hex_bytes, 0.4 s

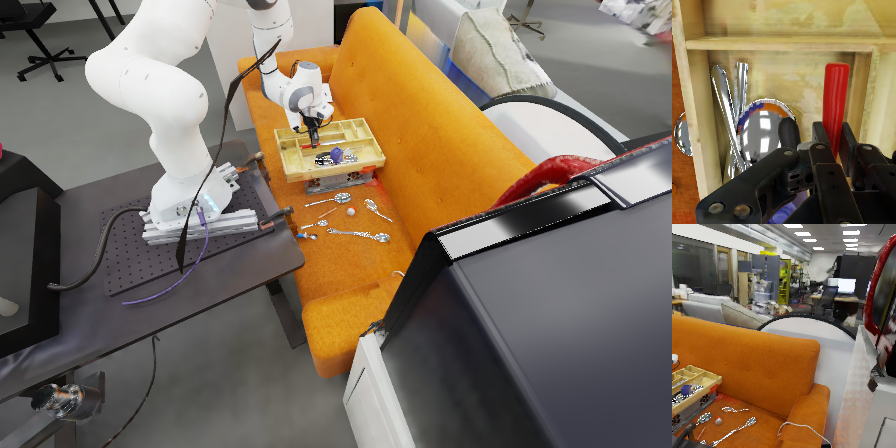R -96 841 1031, -2 100 2, -28 -2 96, 13. Camera 1038, 0 81 58, 100 0 0

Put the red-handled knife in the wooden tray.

80D7FE90480B7F67F2FFF
